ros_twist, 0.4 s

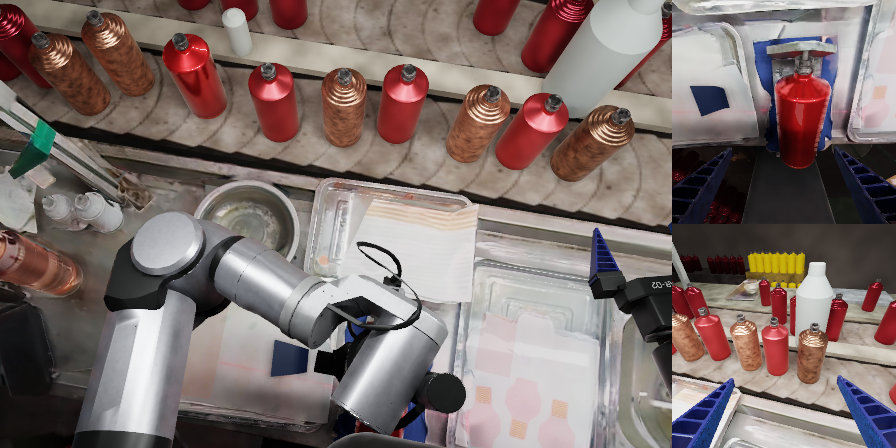R 440 -323 319, 93 25 -25, 26 -97 0, 103. L 196 -12 194, 2 -2 -100, 0 -100 2, 103. Camera 179 43 981, 29 5 -96, 18 -98 0

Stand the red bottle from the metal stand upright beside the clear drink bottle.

right_twist: {linear: {x: 0.000, y: 0.000, z: 0.000}, angular: {x: 0.00, y: 0.00, z: 0.00}}
right_gripper: {position: 0.103}
left_twist: {linear: {x: -0.059, y: -0.078, z: -0.025}, angular: {x: 0.03, y: 0.23, z: 0.05}}
left_gripper: {position: 0.103}
